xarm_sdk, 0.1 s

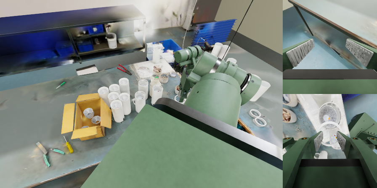R 178 -680 224, 0 0 -100, -49 87 0, 41. L 604 418 106, 72 0 -69, 1 -100 1, 85. Base. Head -58 48. Camera 85 -54 904, 36 -57 -74, -84 -54 0
right.set_servo_cartesian([178.0, -680.0, 224.1, 179.9, 0.1, -150.7])
right.set_gripper_position(406)
left.set_servo_cartesian([604.5, 417.9, 105.7, 179.1, -46.4, 1.0])
left.set_gripper_position(850)
base.move(0.0, 0.0, 0.0)
head.move(-57.9, 48.0)

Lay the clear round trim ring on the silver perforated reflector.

right.set_servo_cartesian([164.4, -687.6, 221.1, 179.9, 0.1, -150.7])
right.set_gripper_position(559)
left.set_servo_cartesian([604.6, 417.8, 105.7, 179.1, -46.4, 1.0])
head.move(-57.8, 47.9)
